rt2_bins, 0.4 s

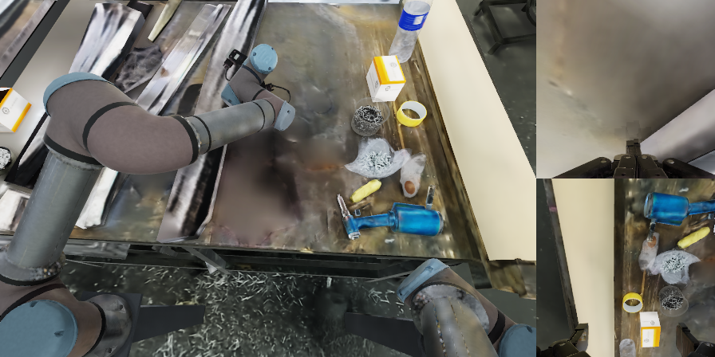R 373 -496 436, 49 -2 -87, 0 100 -2, 88. L 857 143 28, 56 31 -77, -48 88 0, 0. Camera 74 1 760, 44 4 -90, 4 -100 -2

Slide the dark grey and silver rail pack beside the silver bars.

0 128 128 128 128 128 128 0 129 139 129 128 127 124 254
